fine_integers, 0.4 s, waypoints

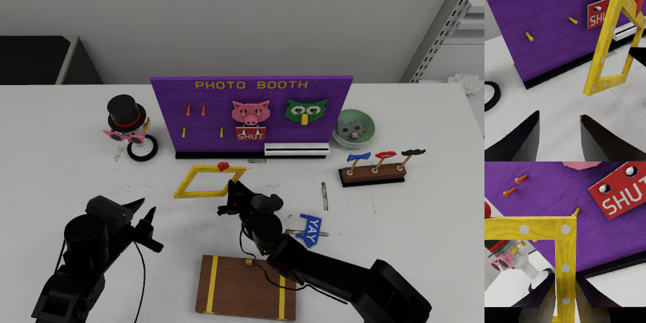R 378 34 134, 90 44 -6, 31 -72 -62, 16. L 280 221 219, 82 -34 -46, -43 -89 -11, 31. Camera 5 0 908, 49 1 -87, 1 -100 -1
37849,3390,13371,-18603,1964,-14927,1575,27970,22085,21927,24836,-6560,15462,3098

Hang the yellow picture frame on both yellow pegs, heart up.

44490,4368,11785,-20999,489,-20343,0,28227,24970,20828,26031,-2940,15038,3112
